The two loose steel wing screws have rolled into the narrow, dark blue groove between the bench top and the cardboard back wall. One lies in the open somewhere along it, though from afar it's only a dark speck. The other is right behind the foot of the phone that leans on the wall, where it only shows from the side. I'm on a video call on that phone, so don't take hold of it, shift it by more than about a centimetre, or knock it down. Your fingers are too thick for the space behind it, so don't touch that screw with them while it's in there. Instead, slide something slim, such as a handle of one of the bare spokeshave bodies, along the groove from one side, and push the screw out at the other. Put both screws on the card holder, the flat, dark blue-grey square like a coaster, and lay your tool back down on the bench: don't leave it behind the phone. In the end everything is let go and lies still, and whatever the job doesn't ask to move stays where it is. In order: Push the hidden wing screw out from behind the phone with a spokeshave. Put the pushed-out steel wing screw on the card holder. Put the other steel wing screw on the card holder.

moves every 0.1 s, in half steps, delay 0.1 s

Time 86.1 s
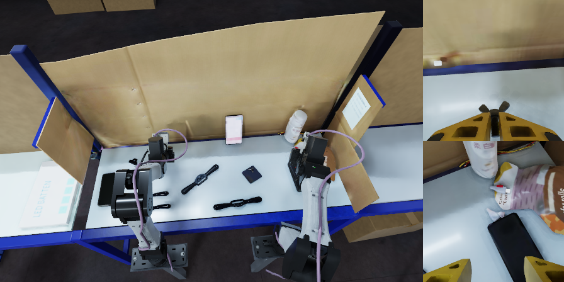C556 R581698366521571567595500470037 L444732394499565576600500501006

L561422496526500502500
L565420497528502502500
L543420507530498500500
L541420508531498499500
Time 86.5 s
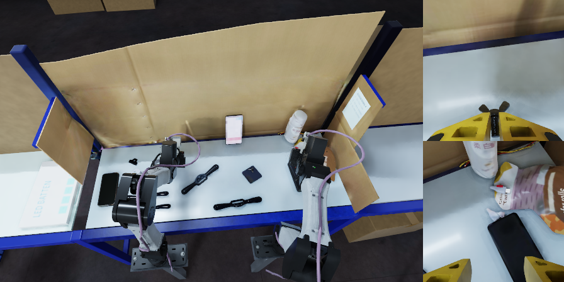C556 R581698366521571567595500470037 L457732389503567575600501495006

L548420506530498497500
L564420501530500497500
L551420509531500496500
L550422508529498494500
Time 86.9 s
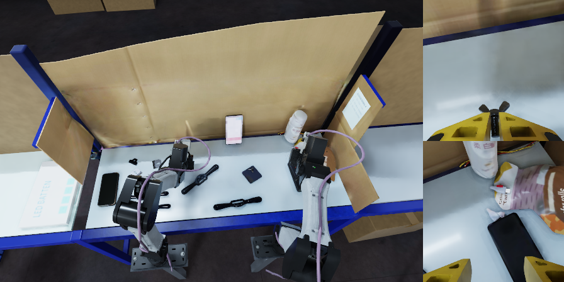C556 R581698366521571567595500470037 L468732385506567574599502489006

L553424505529498494500
L567422501528498493500
L554422506529498492500
L551422509528496490500
